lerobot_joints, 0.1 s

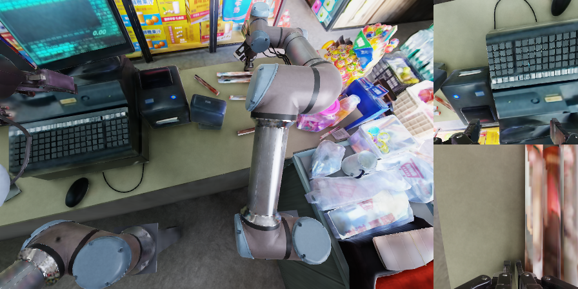R joints 82 -34 53 -108 -91 -97, 832 -262 16, 0 0 -100, -100 1 0, 8. L joints 71 -126 111 -103 -82 -16, 377 331 421, 48 -1 -88, 1 100 -1, 87. Camera 77 2 761, 38 -7 -92, -9 -100 4
{"right_j1.pos": 82.1, "right_j2.pos": -34.2, "right_j3.pos": 52.9, "right_j4.pos": -108.2, "right_j5.pos": -90.8, "right_j6.pos": -96.6, "right_grip.pos": 9, "left_j1.pos": 70.9, "left_j2.pos": -125.7, "left_j3.pos": 111.3, "left_j4.pos": -102.6, "left_j5.pos": -81.9, "left_j6.pos": -15.7, "left_grip.pos": 99}

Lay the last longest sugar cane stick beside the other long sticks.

{"right_j1.pos": 82.1, "right_j2.pos": -34.4, "right_j3.pos": 53.0, "right_j4.pos": -108.4, "right_j5.pos": -90.7, "right_j6.pos": -96.7, "right_grip.pos": 9, "left_j1.pos": 70.9, "left_j2.pos": -125.7, "left_j3.pos": 111.3, "left_j4.pos": -102.6, "left_j5.pos": -81.9, "left_j6.pos": -15.7, "left_grip.pos": 100}
